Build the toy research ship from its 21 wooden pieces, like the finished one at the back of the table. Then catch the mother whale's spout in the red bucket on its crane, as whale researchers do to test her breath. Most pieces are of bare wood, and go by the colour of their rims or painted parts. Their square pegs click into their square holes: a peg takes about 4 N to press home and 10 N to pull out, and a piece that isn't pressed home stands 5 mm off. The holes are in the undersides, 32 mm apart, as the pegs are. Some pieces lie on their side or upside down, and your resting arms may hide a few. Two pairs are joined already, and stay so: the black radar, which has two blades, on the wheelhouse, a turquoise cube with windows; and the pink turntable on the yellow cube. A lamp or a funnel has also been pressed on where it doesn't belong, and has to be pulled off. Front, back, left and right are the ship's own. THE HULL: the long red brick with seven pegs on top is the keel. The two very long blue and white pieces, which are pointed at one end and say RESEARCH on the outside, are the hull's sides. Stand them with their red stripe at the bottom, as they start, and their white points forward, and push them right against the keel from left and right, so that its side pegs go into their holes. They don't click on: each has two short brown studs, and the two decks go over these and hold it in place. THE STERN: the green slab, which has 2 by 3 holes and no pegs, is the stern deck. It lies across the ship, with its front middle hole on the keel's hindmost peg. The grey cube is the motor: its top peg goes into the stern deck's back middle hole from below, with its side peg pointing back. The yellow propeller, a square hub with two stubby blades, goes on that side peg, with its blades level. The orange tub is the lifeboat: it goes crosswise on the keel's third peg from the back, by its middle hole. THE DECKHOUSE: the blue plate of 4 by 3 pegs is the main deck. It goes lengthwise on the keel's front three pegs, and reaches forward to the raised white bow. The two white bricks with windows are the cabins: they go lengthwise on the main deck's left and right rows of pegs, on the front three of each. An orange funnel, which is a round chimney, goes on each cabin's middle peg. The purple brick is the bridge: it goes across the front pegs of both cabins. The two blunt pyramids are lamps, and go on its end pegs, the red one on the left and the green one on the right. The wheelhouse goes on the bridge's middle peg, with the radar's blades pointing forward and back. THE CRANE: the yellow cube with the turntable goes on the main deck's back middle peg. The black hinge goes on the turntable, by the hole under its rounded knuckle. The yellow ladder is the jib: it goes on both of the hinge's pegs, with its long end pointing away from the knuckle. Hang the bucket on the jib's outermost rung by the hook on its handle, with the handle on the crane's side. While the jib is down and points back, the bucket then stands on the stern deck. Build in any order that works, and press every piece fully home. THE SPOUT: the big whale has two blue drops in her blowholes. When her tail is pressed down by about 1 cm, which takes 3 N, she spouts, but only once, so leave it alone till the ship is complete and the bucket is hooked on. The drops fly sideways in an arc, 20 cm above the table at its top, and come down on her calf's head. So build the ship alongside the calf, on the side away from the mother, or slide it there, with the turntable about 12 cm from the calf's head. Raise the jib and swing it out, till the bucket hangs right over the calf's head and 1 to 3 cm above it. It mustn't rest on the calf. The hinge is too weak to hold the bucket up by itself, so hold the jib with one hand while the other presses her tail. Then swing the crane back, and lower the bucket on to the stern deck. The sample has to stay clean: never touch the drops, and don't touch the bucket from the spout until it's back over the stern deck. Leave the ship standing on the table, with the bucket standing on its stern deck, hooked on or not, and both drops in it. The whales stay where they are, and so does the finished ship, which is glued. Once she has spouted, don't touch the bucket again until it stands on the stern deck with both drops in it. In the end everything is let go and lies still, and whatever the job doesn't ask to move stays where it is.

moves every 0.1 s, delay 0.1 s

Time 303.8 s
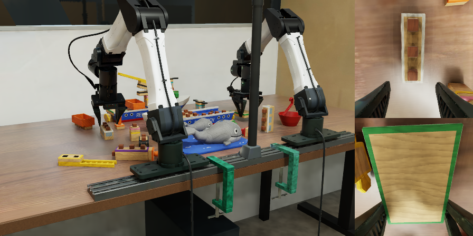C514 R575586615500600498586501552064 L444576552491597524594500533055

R496493500
R496493500
R496493500503500501490
R496492500
R497492501
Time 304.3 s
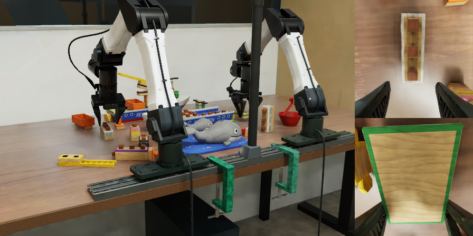C514 R574586614500600499585500552064 L444576552491597524594500533055

R498493502
R499497501
hold
hold
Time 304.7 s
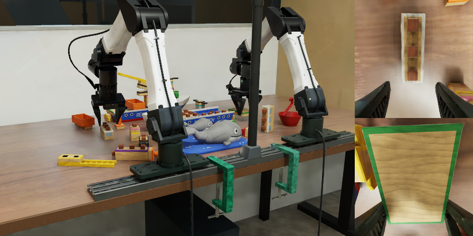C514 R574584615499600501585500552064 L444576552491597524594500533055

hold
hold
R499504500
R498507499499500500490
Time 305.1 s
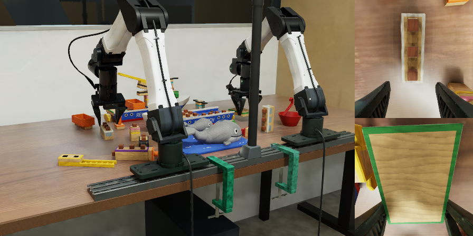C514 R574585615499600501586500552064 L444576552491597524594500533055

R498510498
R497513497
R497514496
R497514494497500499490
